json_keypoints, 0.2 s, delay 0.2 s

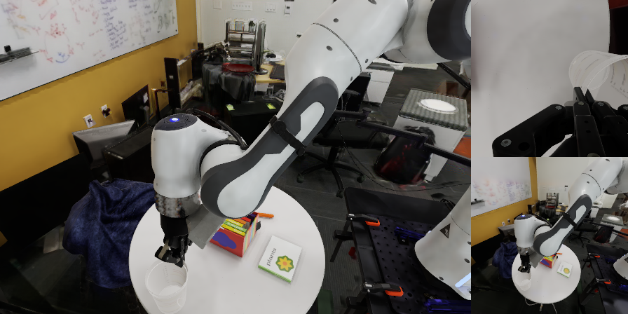R 656 163 135, 3 11 -99, 26 96 12, 3. Camera 486 473 668, 13 -81 -57, -98 -19 4
{"arm": {"points": [652.1, 149.7, 254.0, 653.1, 152.0, 133.5, 659.1, 174.2, 136.2]}}

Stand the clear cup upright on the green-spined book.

{"arm": {"points": [647.7, 148.3, 255.7, 648.7, 152.2, 135.3, 653.9, 171.8, 137.7]}}
